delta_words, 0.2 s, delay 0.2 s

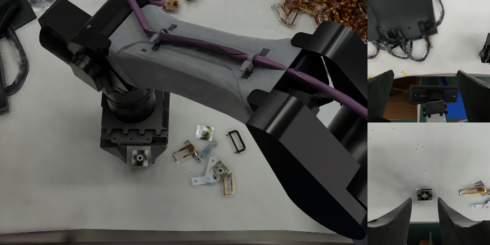R -74 683 210, 0 100 -1, 100 -1 -2, 35. L -307 396 270, 0 90 44, 100 -1 2, 87. Camera 703, -2 94 35, 100 2 0

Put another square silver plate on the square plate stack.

R right 67 up 44 away 32 tipaway 1 cw 7 tipleft 1 close 1 L right 0
